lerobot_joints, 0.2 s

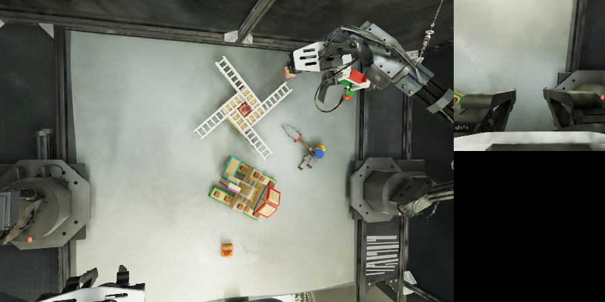R joints -49 25 -3 -1 67 -149, 356 -163 66, 2 2 -100, 21 -98 -1, 52. L joints -32 -30 35 -1 84 60, -100 296 195, -6 -1 -100, -2 100 -1, 36. Camera 144 198 711, -3 -24 -97, 1 -97 24
{"right_j1.pos": -48.7, "right_j2.pos": 25.2, "right_j3.pos": -3.4, "right_j4.pos": -1.5, "right_j5.pos": 67.0, "right_j6.pos": -148.9, "right_grip.pos": 96, "left_j1.pos": -32.1, "left_j2.pos": -30.1, "left_j3.pos": 35.3, "left_j4.pos": -0.9, "left_j5.pos": 84.1, "left_j6.pos": 59.9, "left_grip.pos": 66}

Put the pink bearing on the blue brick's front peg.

{"right_j1.pos": -48.5, "right_j2.pos": 28.1, "right_j3.pos": -1.7, "right_j4.pos": -1.6, "right_j5.pos": 63.3, "right_j6.pos": -148.8, "right_grip.pos": 99, "left_j1.pos": -32.1, "left_j2.pos": -30.1, "left_j3.pos": 35.3, "left_j4.pos": -0.9, "left_j5.pos": 84.1, "left_j6.pos": 59.9, "left_grip.pos": 65}
